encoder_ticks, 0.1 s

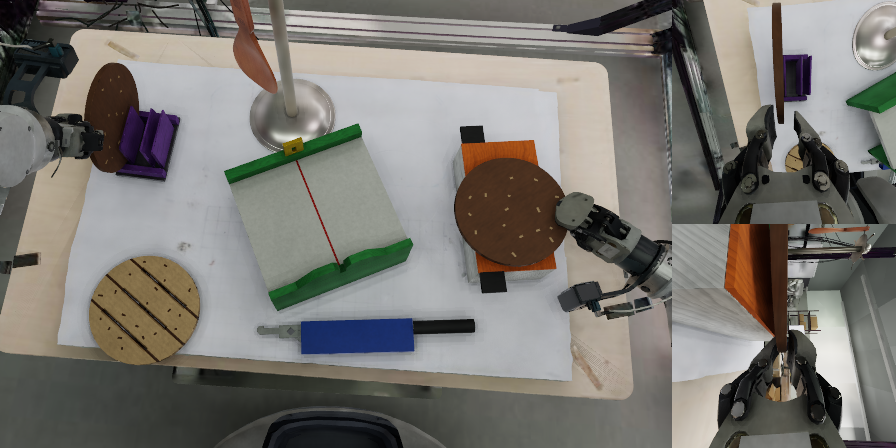R joints -66 -45 61 -51 -128 21 -68, 510 -274 86, 51 86 1, 1 -2 100, 9. L joints 50 -32 -53 -84 20 7 -65, 539 417 155, 49 -7 -87, -7 -100 4, 24. Camera 192 37 906, 31 2 -95, 8 -100 0
1298,1534,2739,1471,592,2282,1273,9,2621,1689,1451,1091,2274,2131,1309,24

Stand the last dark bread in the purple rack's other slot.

1191,1592,2779,1280,633,2256,1393,0,2649,1740,1408,1019,2204,2159,1296,40
